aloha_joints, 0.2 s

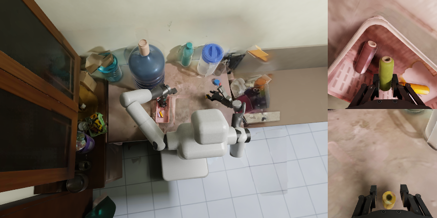R joints -17 16 16 -118 -9 35 58, 397 -205 99, 65 54 -54, 64 -77 1, 38. L joints -105 34 135 -102 -105 58 7, 347 196 41, -7 10 -99, -83 -56 0, 18. Camera -104 215 1419, 29 -3 -96, -8 -100 0
[-1.828, 0.587, 2.352, -1.784, -1.838, 1.014, 0.117, 0.25, -0.294, 0.277, 0.281, -2.061, -0.156, 0.604, 1.015, 0.52]

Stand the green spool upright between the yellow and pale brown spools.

[-1.859, 0.600, 2.347, -1.803, -1.847, 1.031, 0.112, 0.12, -0.294, 0.277, 0.281, -2.061, -0.155, 0.604, 1.015, 0.53]
